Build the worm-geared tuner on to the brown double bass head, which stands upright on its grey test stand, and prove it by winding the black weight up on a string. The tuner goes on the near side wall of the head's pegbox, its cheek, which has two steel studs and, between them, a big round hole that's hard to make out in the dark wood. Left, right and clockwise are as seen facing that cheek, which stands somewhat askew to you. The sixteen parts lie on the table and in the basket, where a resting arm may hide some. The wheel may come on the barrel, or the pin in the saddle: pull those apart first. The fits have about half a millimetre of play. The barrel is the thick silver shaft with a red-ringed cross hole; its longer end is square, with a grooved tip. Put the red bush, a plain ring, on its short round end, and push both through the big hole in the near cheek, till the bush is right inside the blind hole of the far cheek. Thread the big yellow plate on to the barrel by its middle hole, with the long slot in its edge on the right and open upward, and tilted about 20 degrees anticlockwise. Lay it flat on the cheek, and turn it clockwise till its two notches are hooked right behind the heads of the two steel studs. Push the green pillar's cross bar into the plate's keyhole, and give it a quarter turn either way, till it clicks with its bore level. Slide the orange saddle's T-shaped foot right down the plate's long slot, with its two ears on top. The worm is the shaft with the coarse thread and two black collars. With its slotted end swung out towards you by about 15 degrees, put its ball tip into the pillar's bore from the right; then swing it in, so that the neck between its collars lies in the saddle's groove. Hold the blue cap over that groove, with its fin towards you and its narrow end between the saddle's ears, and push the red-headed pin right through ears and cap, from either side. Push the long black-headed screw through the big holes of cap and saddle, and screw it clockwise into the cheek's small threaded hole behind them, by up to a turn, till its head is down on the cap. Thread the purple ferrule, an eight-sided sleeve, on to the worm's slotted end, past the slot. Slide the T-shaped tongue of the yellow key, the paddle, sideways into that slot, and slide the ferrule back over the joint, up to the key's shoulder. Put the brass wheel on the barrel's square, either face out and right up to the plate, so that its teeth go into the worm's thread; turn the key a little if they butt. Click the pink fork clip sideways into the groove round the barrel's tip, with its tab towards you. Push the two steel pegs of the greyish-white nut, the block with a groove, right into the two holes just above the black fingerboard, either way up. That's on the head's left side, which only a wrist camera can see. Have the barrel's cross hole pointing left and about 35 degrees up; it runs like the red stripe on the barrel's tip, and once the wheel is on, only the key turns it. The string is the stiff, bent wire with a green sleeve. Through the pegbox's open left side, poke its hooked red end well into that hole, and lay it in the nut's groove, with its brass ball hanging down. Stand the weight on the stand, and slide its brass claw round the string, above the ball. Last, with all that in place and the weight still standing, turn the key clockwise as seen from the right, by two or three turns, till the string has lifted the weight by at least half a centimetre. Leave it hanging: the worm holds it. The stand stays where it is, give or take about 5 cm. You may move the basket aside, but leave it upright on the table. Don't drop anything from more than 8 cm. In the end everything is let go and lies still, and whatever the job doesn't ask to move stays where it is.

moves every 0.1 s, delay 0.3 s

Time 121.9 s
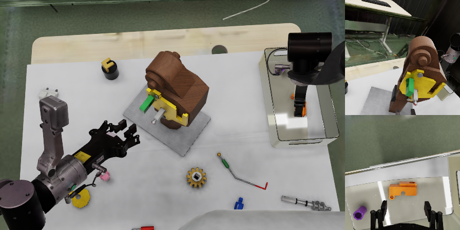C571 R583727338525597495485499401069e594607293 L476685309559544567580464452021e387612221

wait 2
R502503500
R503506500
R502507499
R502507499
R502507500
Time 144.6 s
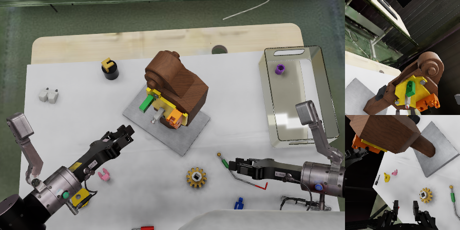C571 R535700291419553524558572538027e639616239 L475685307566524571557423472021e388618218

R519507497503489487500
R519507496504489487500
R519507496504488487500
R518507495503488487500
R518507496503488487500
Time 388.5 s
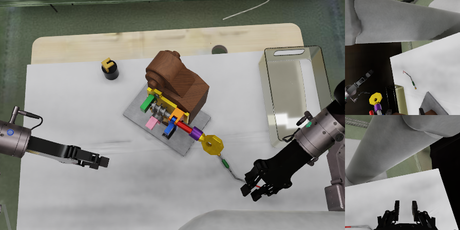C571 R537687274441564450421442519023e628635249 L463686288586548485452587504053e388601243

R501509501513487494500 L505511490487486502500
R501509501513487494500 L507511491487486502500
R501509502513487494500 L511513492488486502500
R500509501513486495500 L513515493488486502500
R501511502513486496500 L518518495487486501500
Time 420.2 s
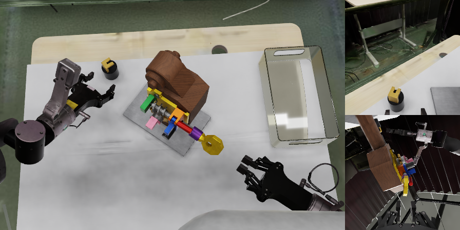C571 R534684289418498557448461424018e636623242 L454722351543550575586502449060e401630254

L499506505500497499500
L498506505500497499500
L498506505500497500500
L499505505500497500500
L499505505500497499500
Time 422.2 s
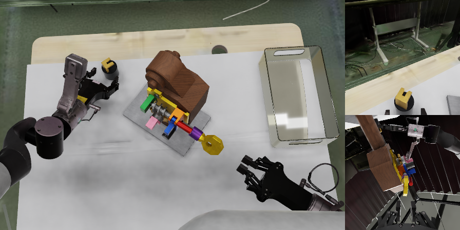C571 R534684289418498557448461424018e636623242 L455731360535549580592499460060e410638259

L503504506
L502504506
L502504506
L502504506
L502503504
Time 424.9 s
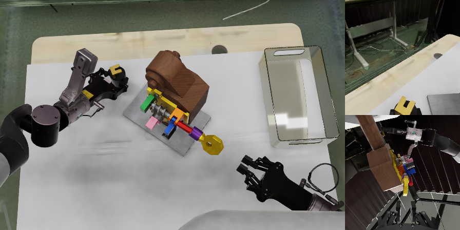C571 R534684289418498557448461424018e636623242 L466728355558551563574499433042e410636263

L513494491502516500490
L513494490502516500490e507503505
L513495490501516500490
L513494491501516500490
L513494491501517500490
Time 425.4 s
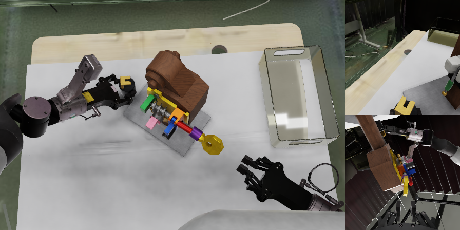C571 R534684289418498557448461424018e636623242 L472727347574552543551500414042e413635265

L512494493501515500490
L508496498502508500490
L507498500501505500490
L507501500501505500490
L509501500501504499490
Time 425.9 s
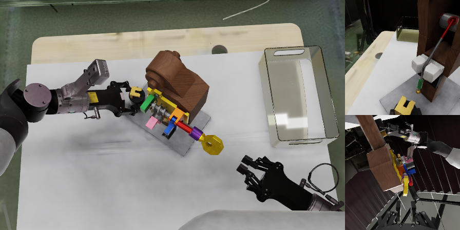C571 R534684289418498557448461424018e636623242 L478727341583552522527499404042e418637269

L508501500501503499490
L506501500501503500490
L506501501501503500490
L506501500501503500490
L506500501
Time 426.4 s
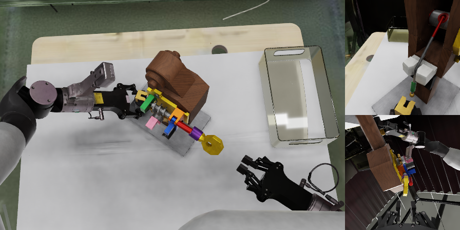C571 R534684289418498557448461424018e636623242 L481729338584552515518500402042e422639271

L503499501
L501498503
L501497503
L501497503
L501497503
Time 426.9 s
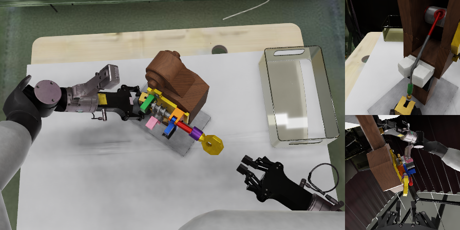C571 R534684289418498557448461424018e636623242 L483730338584552514516500401042e425640272

L501497503
L501497503
L501497503
L502498503500500498490
L503499503
L503503501
L502503500500500499490
L503502501500500498490
L503502501
L503503501499499498490
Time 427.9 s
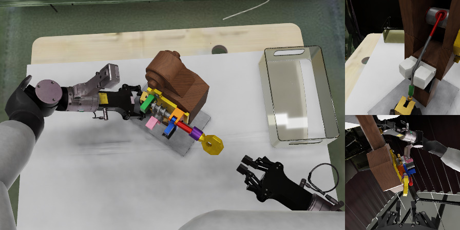C571 R534684289418498557448461424018e636623242 L484730338585551513516500401042e427641272

L502503501
L502503501
L500502500
hold
L500502500
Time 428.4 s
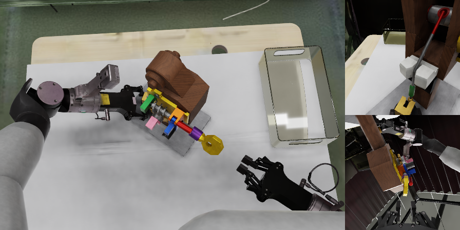C571 R534684289418498557448461424018e636623242 L485731338586548514516498401042e432644273

L500500500
hold
hold
hold
hold
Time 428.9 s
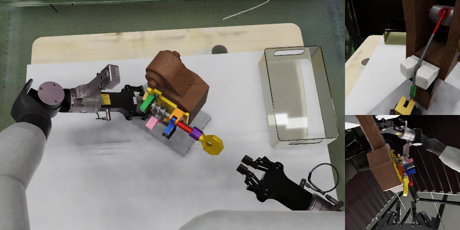C571 R534684289418498557448461424018e636623242 L485731338587548514517498401042e433644273

L498500501
L498501501500501500490
L500501501e508503501
L503501500
L504501498
L504501497
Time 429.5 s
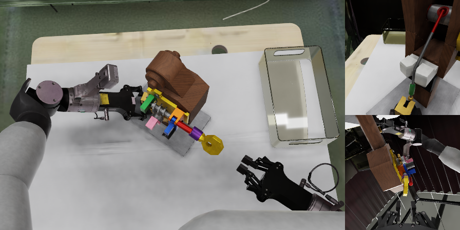C571 R534684289418498557448461424018e636623242 L485731339587548513516499401042e433645273

L503501497
L503501497
L503501497
L504501497
L504501497
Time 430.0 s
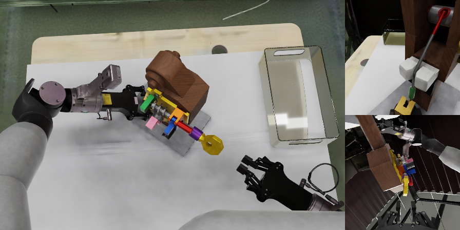C571 R534684289418498557448461424018e636623242 L486731338587548514516499401042e432644273

L504501497
L503501497
L503501497
L504501497
L504501497
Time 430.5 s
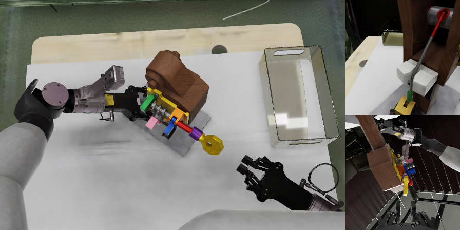C571 R534684289418498557448461424018e636623242 L488731338587548514516499401042e431644272

L502501497
L501501498
hold
hold
L501500498
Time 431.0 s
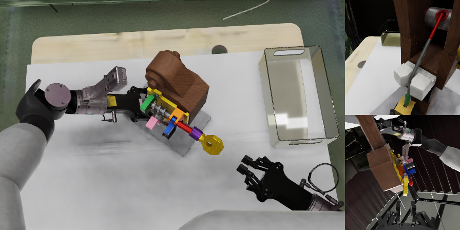C571 R534684289418498557448461424018e636623242 L489731337587548513516499401042e430643272

L501500498
L501500498
hold
hold
hold
L500500500500500500514
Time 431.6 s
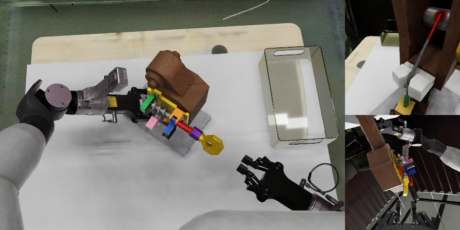C571 R534684289418498557448461424018e636623242 L489731337587548513516498401042e430643272

L500500500500500500506
hold
hold
hold
hold
hold
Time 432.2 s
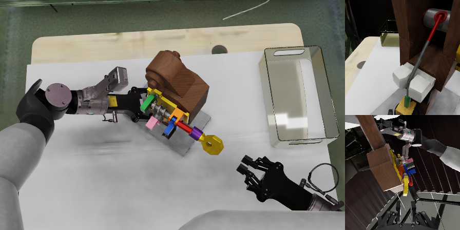C571 R534684289418498557448461424018e636624243 L489731337587548513516499401048e428643272

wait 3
R488498509498500500509 L491496498
R477497516497500499509 L483491497
R476492517499500500507 L482491499
R488494509 L483491499
R496497503 L485491498
L484491499
L488492499
Re500502495 L491494499
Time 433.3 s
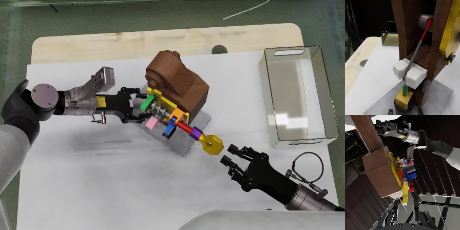C571 R527683294418500558447459426027e634626245 L481726335587548513516498401048e422640270

Re501502494 L493495500
L494495500
L494495500
L494495500
L493495500
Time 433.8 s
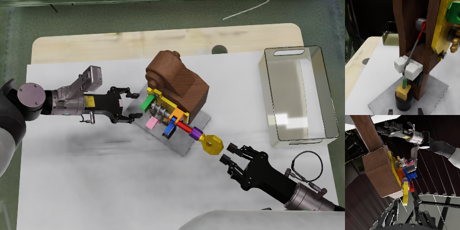C571 R527683294418500558447459426027e635626244 L476724335587548513516498401048e418637269

L496497500
hold
hold
hold
hold
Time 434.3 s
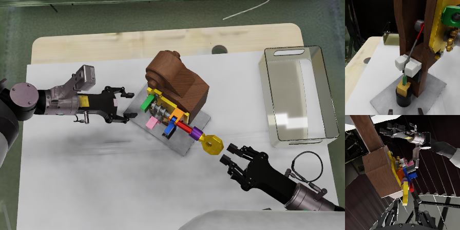C571 R527683294418500558447459426027e634626244 L474723334587548513516498401048e416636268

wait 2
R497500503
R494500505
R493499506
R496500505
R496500505
R495500505
R495499506
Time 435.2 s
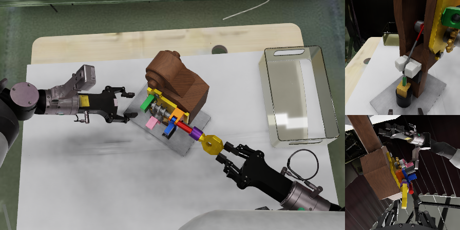C571 R524683296418500557448459425027e634627245 L474723334587548513516499401048e416636268

R495499506
R497500504500500500472
R499500502500500500472
R500500502500500500484
R500500501500500500492
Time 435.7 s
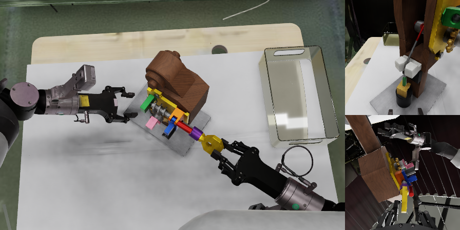C571 R522683297418500557448459425016e633628246 L474723334587548513516499401048e416636268

R500500501501500500492
R500500501501500500492
hold
hold
hold
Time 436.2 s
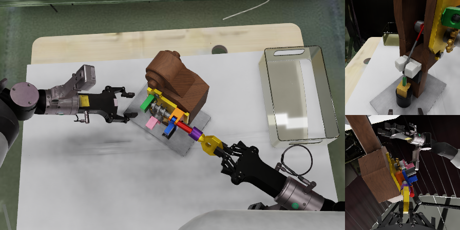C571 R522683297418500557448459425009e633629246 L474723334587548513516499401048e416636268

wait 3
R500499500490500507492
R500499500480500514492
R500499500478500516492
R499500500478500516492
R499500500478500516492
R500499499478500516492
R500499499478500516492
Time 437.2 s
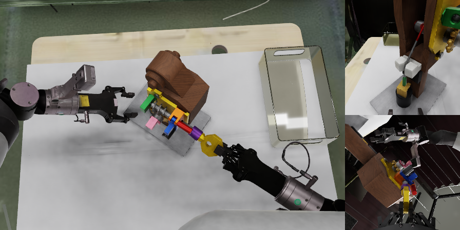C571 R522683298418500557460427444009e633629246 L474723334587548513516499401048e416636268

R500500500478500516492
R500500500478500516492
R500499499478500516492
R500499499478500516492
R500500500478500516492
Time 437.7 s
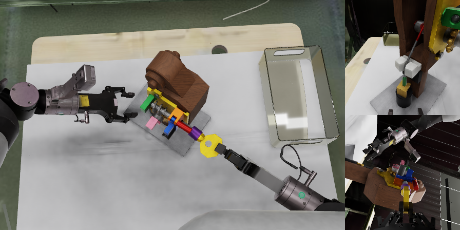C571 R522683298418501557489402486009e633629244 L474723334587548513516499401048e416636268

R500500500478500516492
R500499500478500516492
R500499500478500516492
R500500500478500516492
R500500500478500517492
